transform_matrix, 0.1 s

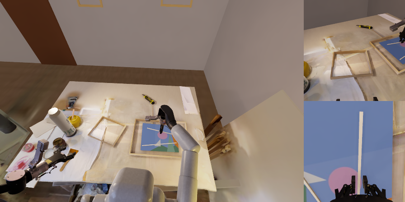R 564 -136 29, -1 1 -100, 98 -21 -1, 16. L 256 435 265, 77 -30 -57, -37 -93 -1, 71. Camera -44 -60 1093, 66 2 -75, 5 -100 2
right matrix: 0.209 0.978 -0.008 0.564 0.978 -0.209 0.006 -0.136 0.005 -0.009 -1.000 0.029; gripper: 0.016
left matrix: 0.522 -0.372 0.767 0.256 -0.217 -0.928 -0.302 0.435 0.825 -0.009 -0.566 0.265; gripper: 0.071

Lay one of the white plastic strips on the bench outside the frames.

right matrix: 0.208 0.978 -0.003 0.566 0.978 -0.208 0.004 -0.137 0.003 -0.004 -1.000 0.022; gripper: 0.017
